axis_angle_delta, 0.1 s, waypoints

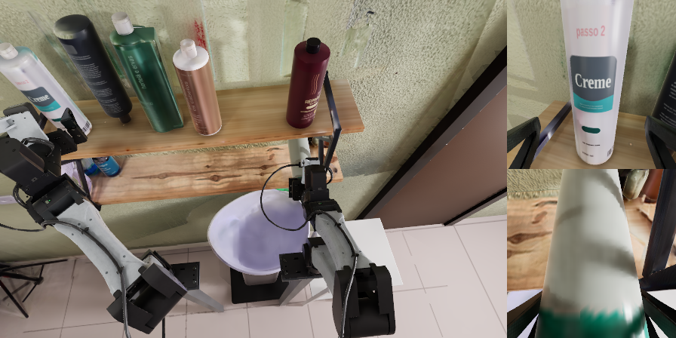R 260 -236 65, 73 -4 -68, -5 -100 0, 72. L 290 399 416, 96 27 -2, 27 -96 1, 98. Camera -159 -43 884, 51 -3 -86, -9 -100 -2

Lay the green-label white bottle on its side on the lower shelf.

right position: 0.1 0.0 -0.5; rotation: 0.54 -0.73 0.42 0.4; gripper: 3.2
left position: 0.0 0.0 0.0; rotation: 0.52 -0.84 0.12 0.8; gripper: 9.8
